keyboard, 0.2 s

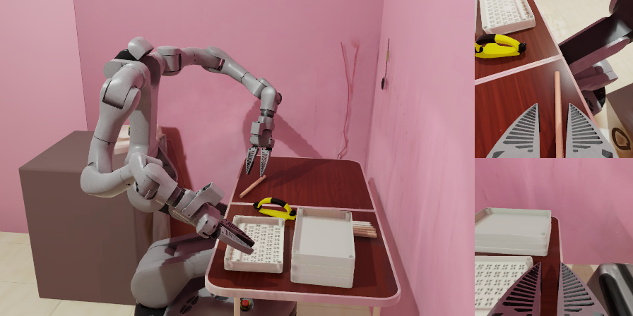R 32 724 1245, 81 58 -8, -10 1 -99, 31. L 75 774 1942, -21 88 -42, -89 1 46, 53. Camera 849, 0 34 94, 100 0 0

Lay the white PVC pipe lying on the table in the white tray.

L> d1 f5 w9 z2
